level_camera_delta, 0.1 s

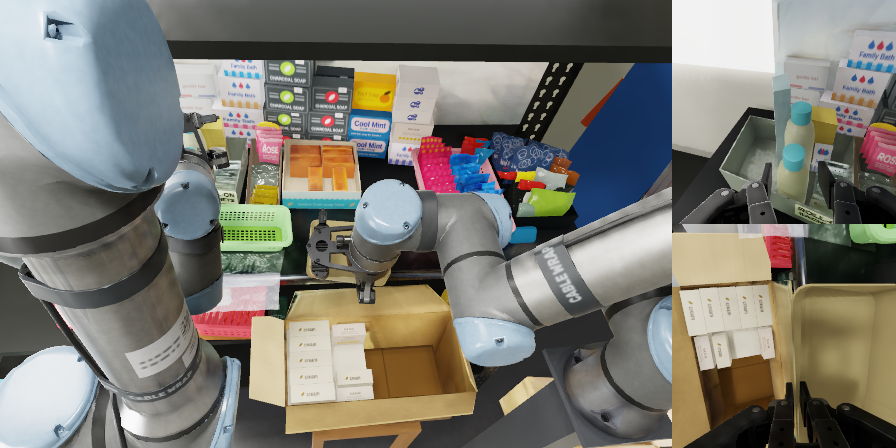R 87 683 420, 0 96 28, 1 -28 96, 10. L -244 552 587, -29 50 82, 94 0 33, 47. Camera 725, 4 78 62, 100 -6 0

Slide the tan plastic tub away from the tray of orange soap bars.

R499502498500486500490 L500500500500500500499
